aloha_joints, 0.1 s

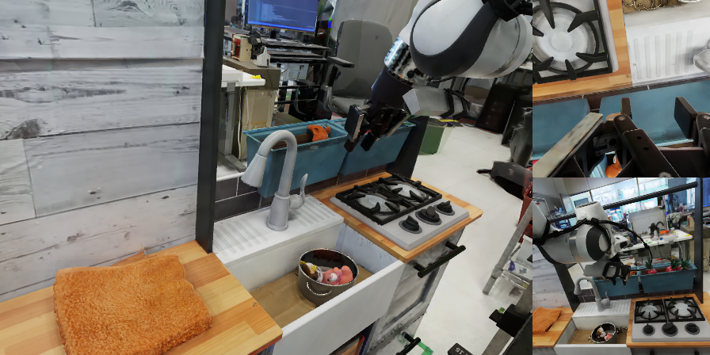R joints -28 53 14 -96 -16 166 0, 721 -177 288, 33 0 -94, 11 99 4, 46. Camera 314 394 519, 69 -57 -44, -58 -80 13
[-0.494, 0.919, 0.237, -1.668, -0.286, 2.894, -0.002, 0.51]

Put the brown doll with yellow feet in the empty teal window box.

[-0.523, 0.913, 0.276, -1.753, -0.353, 2.934, -0.140, 0.52]
